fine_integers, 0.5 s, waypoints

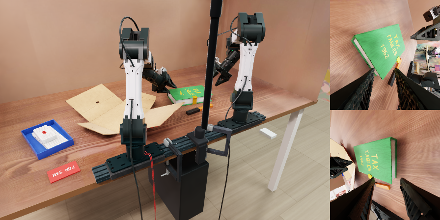R 284 -323 94, 24 52 -82, -21 -80 -57, 49. L 330 -88 84, -9 -77 -63, -52 -50 70, 42. Camera -592 453 565, 76 -42 -49, -48 -88 0
28399,-32309,9428,-25195,3672,-2311,4903,32994,-8764,8375,21579,-6535,1881,4189

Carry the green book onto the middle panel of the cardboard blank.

29793,-31417,6133,-22572,2888,-2842,5018,34400,-8102,9513,22590,-2372,-223,5364
